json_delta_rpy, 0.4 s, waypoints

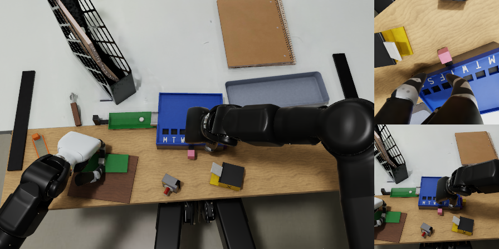R 451 17 60, 11 -8 -99, 44 90 -2, 28, tips 8 48 210, 14 91 203, -3 54 137, -25 64 135, -47 75 135. L 421 270 21, -2 -42 -91, 100 -6 1, 15, tips 9 59 193, 17 127 184, 25 88 133, 47 95 126, 69 106 120. Camera 119 51 891, 42 0 -91, -1 -100 0

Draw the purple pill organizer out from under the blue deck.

{"right": {"position": {"x": 12.9, "y": -27.9, "z": 1.7}, "rotation": {"roll": 1.6, "pitch": 2.5, "yaw": -17.4}, "grip": 0.36, "thumb": {"thumb_x": 0.0, "thumb_y": 0.1, "thumb_z": 0.0}, "index": {"index_x": 0.0, "index_y": -0.2, "index_z": 0.0}}, "left": {"position": {"x": 0.1, "y": -0.5, "z": 0.0}, "rotation": {"roll": 0.1, "pitch": 0.0, "yaw": 0.0}, "grip": 0.00, "thumb": {"thumb_x": 0.0, "thumb_y": -0.1, "thumb_z": 0.0}}}
